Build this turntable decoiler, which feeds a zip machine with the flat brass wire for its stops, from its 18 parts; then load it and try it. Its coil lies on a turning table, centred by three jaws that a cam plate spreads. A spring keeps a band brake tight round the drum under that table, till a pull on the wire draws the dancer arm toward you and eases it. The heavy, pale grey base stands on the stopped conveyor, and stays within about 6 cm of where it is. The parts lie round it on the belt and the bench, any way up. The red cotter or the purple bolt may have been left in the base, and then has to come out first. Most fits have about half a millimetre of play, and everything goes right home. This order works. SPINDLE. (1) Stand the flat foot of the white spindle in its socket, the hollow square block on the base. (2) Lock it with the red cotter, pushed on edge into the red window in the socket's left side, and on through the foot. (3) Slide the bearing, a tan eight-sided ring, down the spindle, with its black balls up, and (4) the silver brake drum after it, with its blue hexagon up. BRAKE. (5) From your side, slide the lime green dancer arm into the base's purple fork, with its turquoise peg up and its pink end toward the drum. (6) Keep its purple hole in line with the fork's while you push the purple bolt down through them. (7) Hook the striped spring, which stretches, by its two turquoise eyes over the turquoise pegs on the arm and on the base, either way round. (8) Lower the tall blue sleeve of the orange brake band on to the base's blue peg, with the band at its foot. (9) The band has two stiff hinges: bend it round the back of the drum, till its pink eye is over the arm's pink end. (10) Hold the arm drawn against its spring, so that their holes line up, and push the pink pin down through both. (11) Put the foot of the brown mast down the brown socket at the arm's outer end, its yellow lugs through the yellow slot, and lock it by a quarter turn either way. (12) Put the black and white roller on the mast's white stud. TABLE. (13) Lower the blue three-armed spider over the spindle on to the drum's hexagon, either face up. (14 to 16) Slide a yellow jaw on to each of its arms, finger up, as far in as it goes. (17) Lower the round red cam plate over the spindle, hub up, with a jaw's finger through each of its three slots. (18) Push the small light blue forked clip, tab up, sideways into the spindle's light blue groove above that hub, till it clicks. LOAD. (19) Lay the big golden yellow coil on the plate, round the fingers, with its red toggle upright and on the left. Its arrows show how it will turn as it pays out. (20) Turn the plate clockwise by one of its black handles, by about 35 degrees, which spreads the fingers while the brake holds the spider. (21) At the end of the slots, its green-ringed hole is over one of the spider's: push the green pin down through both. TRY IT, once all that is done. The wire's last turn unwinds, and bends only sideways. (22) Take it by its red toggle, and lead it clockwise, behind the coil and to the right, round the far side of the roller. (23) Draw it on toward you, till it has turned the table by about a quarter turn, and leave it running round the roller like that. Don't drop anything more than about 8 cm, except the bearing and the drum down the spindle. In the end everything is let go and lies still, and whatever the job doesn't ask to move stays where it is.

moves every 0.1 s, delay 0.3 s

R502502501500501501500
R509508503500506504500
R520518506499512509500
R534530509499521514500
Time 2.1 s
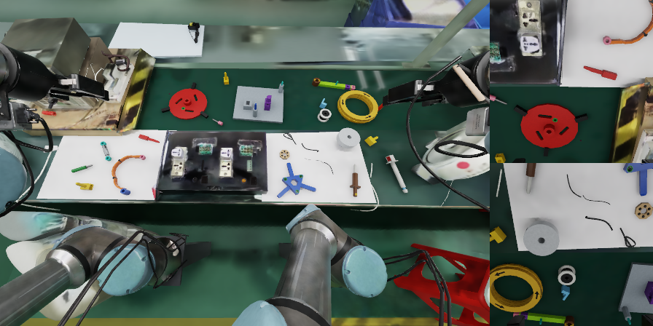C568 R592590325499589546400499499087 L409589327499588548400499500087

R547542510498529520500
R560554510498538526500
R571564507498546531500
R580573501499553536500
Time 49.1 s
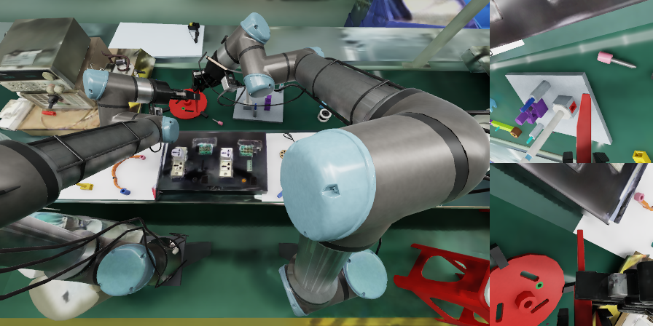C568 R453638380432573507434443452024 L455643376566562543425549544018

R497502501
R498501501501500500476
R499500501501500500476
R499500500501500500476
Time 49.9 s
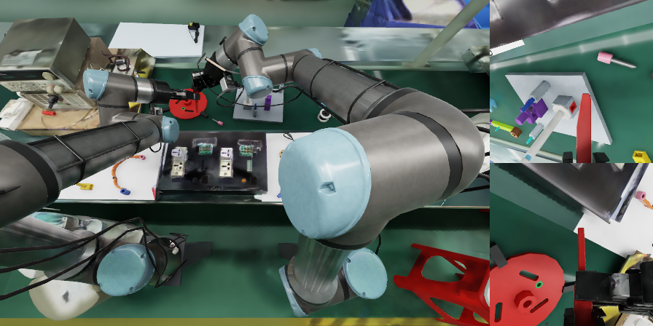C568 R452639380432573508434443451015 L455644376566562543425549544018

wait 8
L500500500500500500514
L500500500500500500512
L500500500500500500512
L500500500500500500512
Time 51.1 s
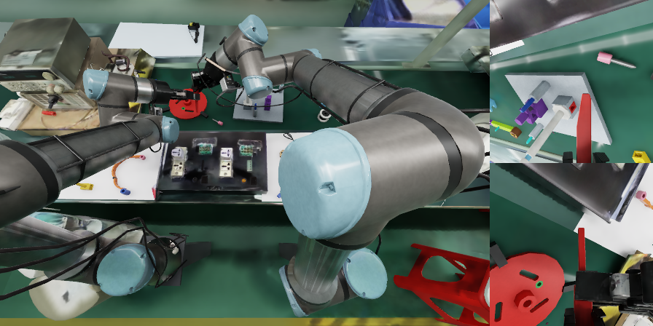C568 R452639380432573508434443451014 L455644376566562543425549544018

L500500500500500500512
hold
hold
hold
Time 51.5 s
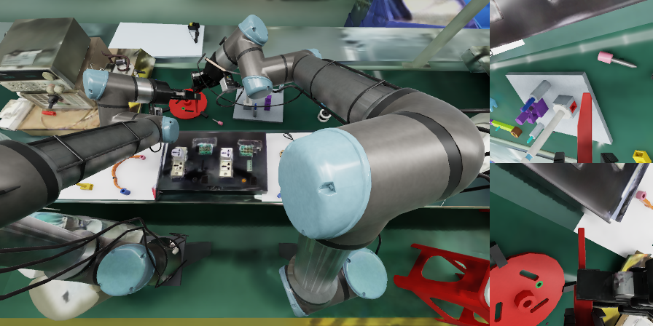C568 R452639380432573508434443451014 L455643376566562543425549544030

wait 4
L496496498
L492492495
L488488493
L485486491
L487488492
L487487491
L486487491
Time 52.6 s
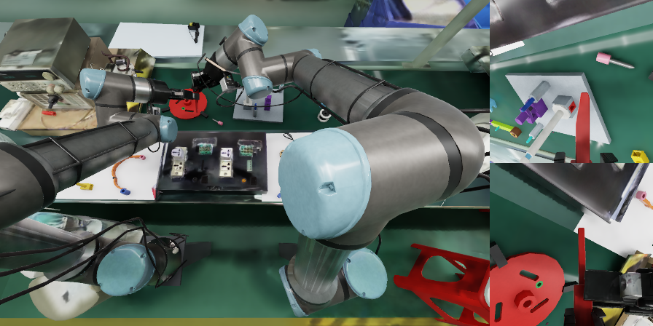C568 R452639380432573508434443451014 L453642376566562543425549544030

L485485490
L487487491
L491491493
L495494496
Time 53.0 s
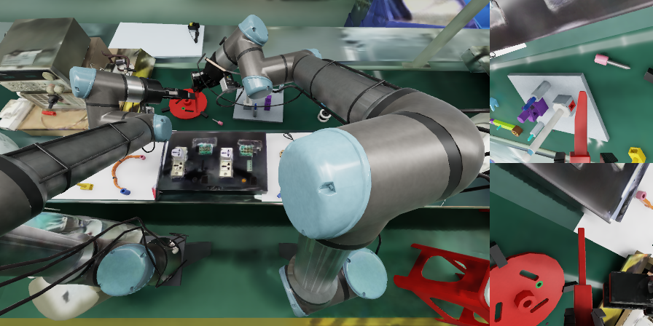C568 R452639380432573508434443451014 L450639374566562543425549544030

L497497498
L499498499
hold
hold
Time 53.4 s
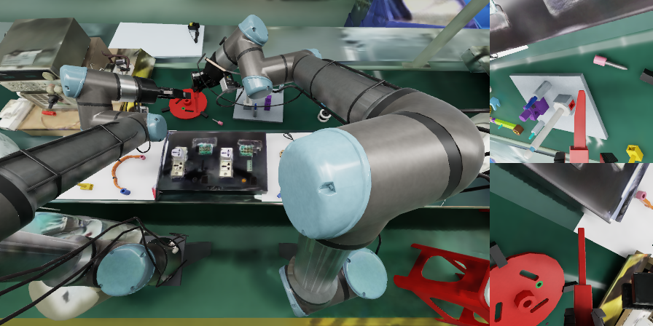C568 R452639380432573508434443451014 L447637372566562543425549544030

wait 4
L485500485
L461500457
L450500442
L456500448
L470500463
L483500478
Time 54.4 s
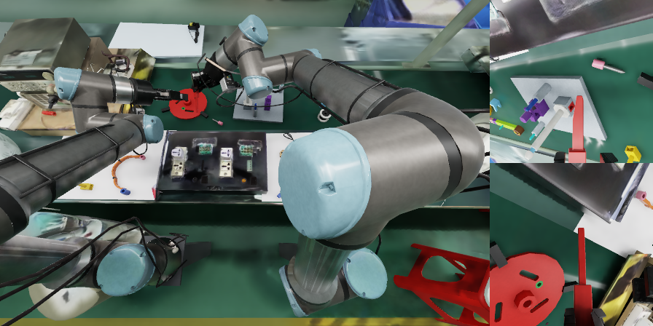C568 R452639380432573508434443451014 L444636368566562543425549544030

L492501489
L496501495
L498501498
L500500499
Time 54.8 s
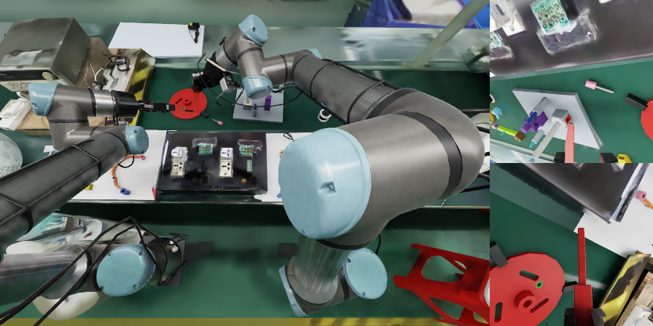C568 R452639380432573508434443451014 L435636358566562543425549544030

hold
hold
hold
hold
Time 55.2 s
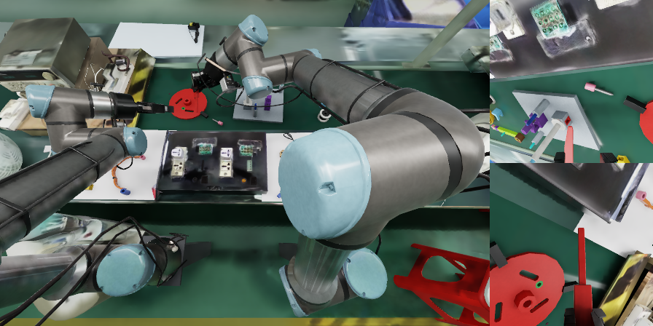C568 R452639380432573508434443451014 L434637357566562543425549544030

R500505503500499498490
R500517510501496492490
R500534520503491482490
R502552528505485472490
R505566533506479463490
R509573533506473457490
R514573530504468455490
R517566524503466456490
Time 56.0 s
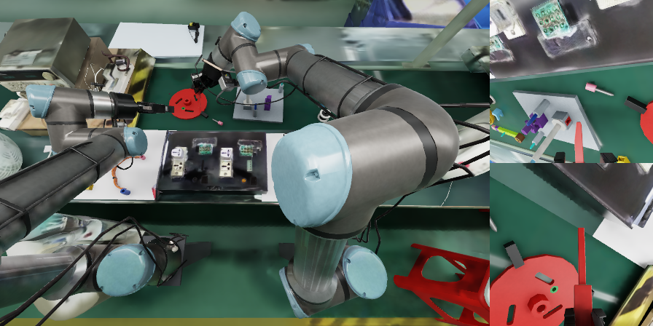C568 R452646385441581506430453446014 L435637357566562543425549544030

R517554518501468461490
R515539511500474469490
R510524506499482479490
R506514503499489488490
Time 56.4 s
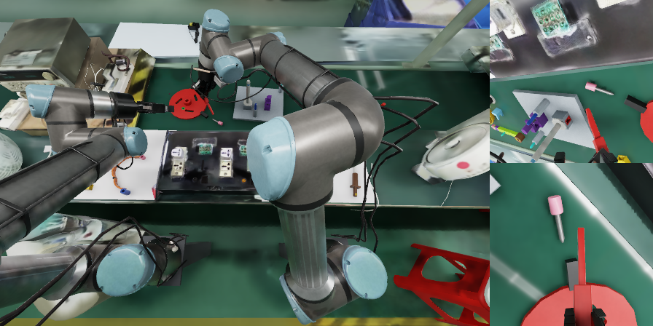C568 R455663392473596499434481427014 L435636357566562543425549544030

R503507501499494494490
R502504500500497497490
R501502500
hold
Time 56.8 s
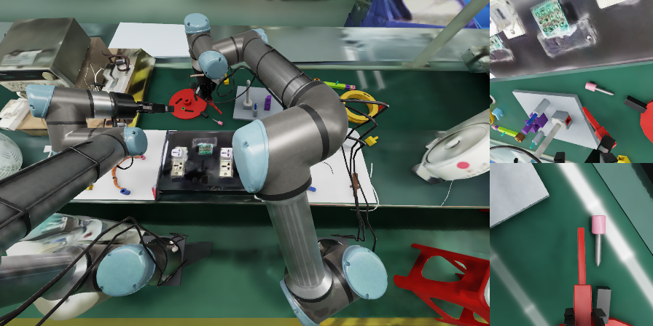C568 R458670395493600496445493417014 L435636357566562543425549544030

hold
hold
hold
hold
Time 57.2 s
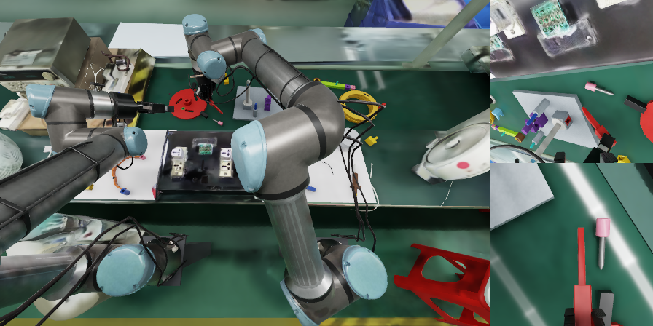C568 R458671395495600496446494416014 L435636357566562543425549544030

R503504503500498497490
R512516509499490489490
R524529517497480479490
R536540524495469469490
R544545527492462463490
R545541526490460462490
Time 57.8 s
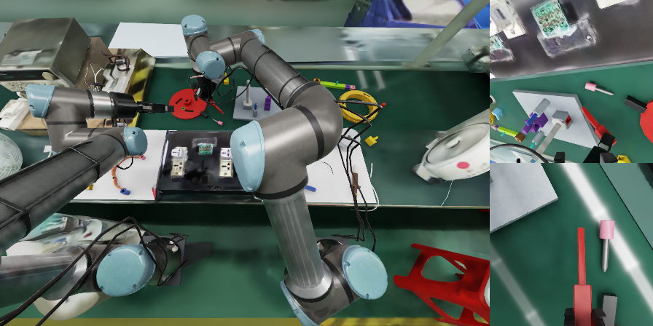C568 R459672396499600496449496414014 L435636357566562543425549544030

R537532521490466468490
R526521514492476478490
R515512508495485487490
R508506504497492493490
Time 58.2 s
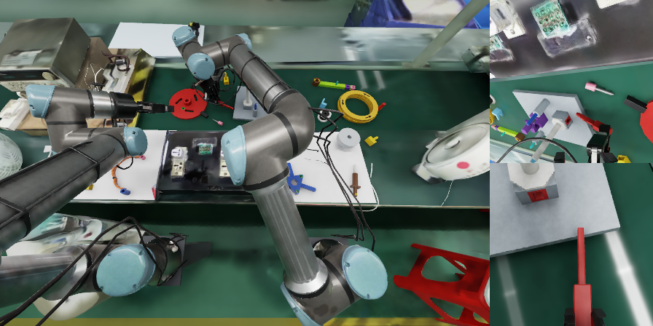C568 R468683402528596495475502403014 L435636357566562543425549544030

R504502502499496497490
R502501501
hold
hold
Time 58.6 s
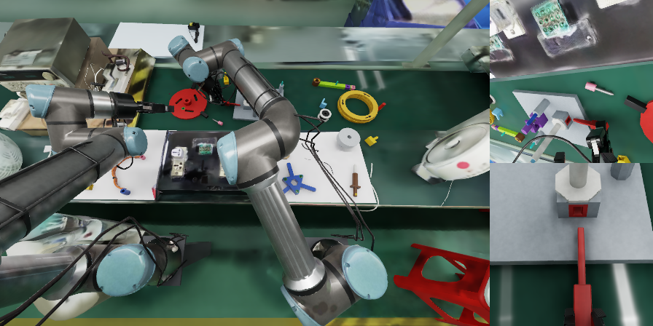C568 R473686404542591496491500400014 L435636357566562543425549544030

hold
hold
hold
hold
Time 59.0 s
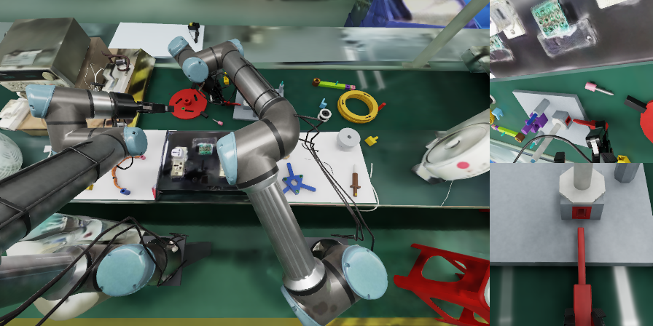C568 R474687405543590496492500400014 L435636357566562543425549544030

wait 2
R499498500
R501498500
R502498500
R503499500
R504499500
R505500501
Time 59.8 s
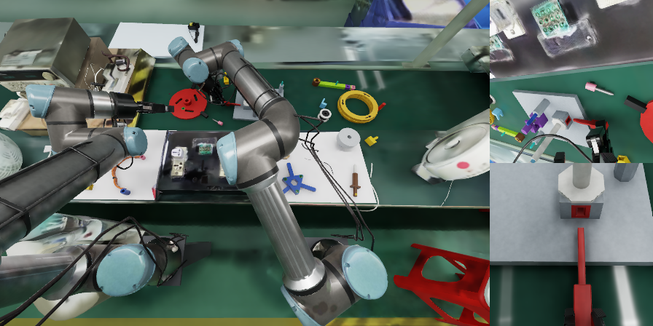C568 R474687404543590496492500400014 L435636357566562543425549544030

R505500501
R504500501
R504500501
R505500500
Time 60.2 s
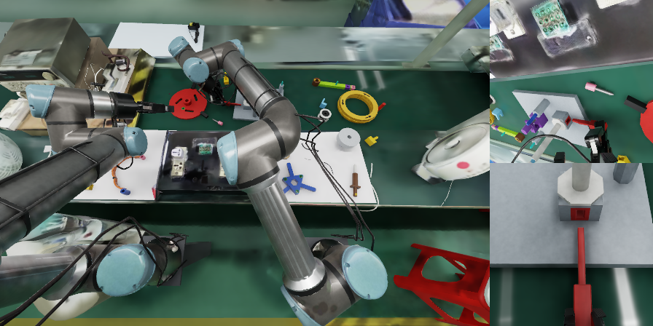C568 R474686404543590496492500400014 L435636357566562543425549544030

R505500500
R505500500
R505500500
R504500500
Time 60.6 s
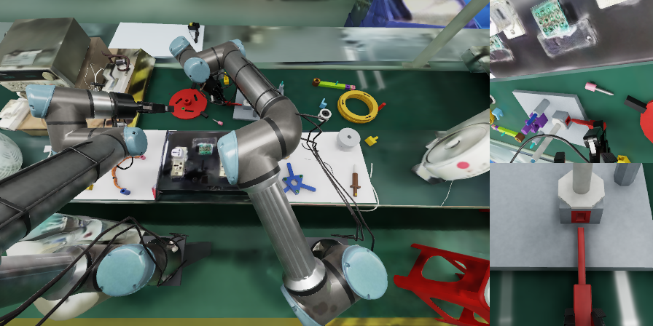C568 R475686404543590496492500400014 L435636357566562543425549544030

R503500500
R502500500
hold
hold
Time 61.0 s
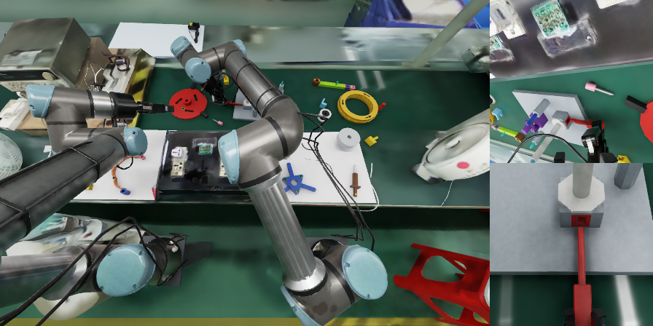C568 R476686404543590496492500400014 L435636357566562543425549544030

hold
R502500501
R503500500
R503500500
R503500500
R503500500
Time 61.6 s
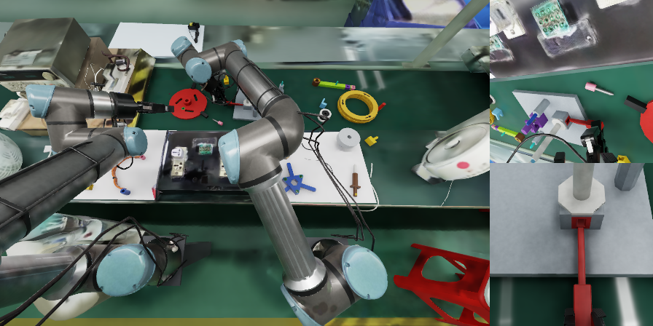C568 R476686404543590496492500400014 L435636357566562543425549544030

R503500500
R504500500
R504500500
R504500499
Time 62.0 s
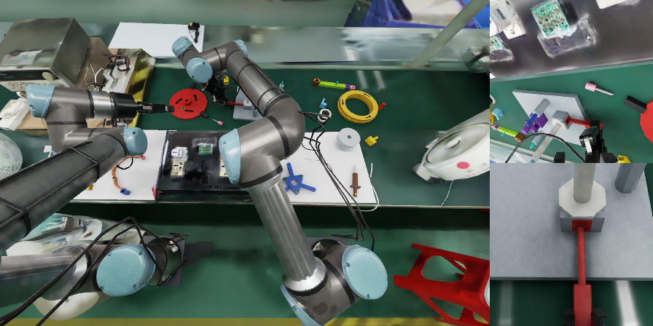C568 R477686404543590496492500400014 L435636357566562543425549544030

R504500499
R505500500
R506501500
R504501500
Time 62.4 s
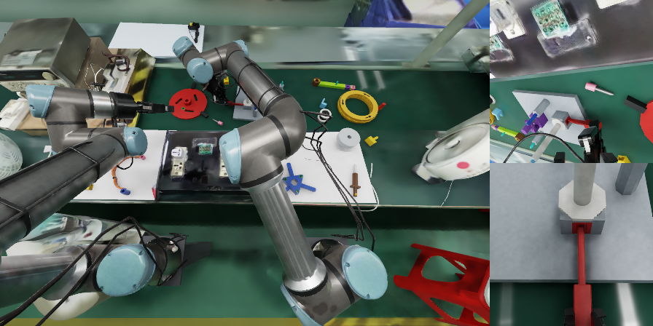C568 R478686404543590497492500400014 L435636357566562543425549544030

R502501500
hold
hold
hold
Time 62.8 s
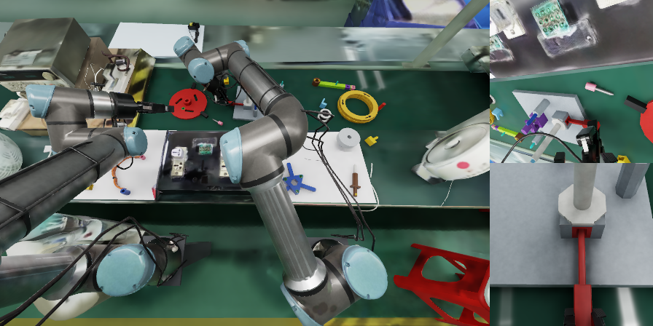C568 R479686404543590496492500400014 L435636357566562543425549544030

R503500500
R506500499
R509500499
R510499499
R511499499
R511499499
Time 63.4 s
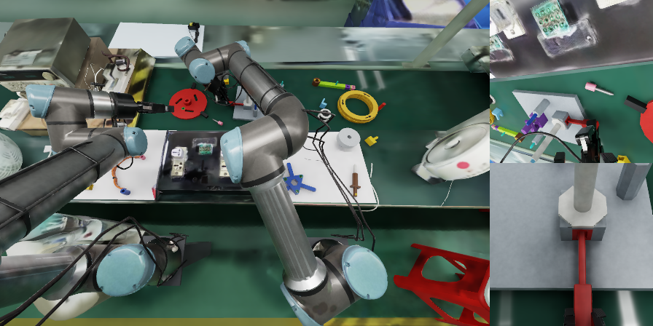C568 R480687404543590496492500400014 L435636357566562543425549544030

R511499499
R511499499
R511499499
R511499499
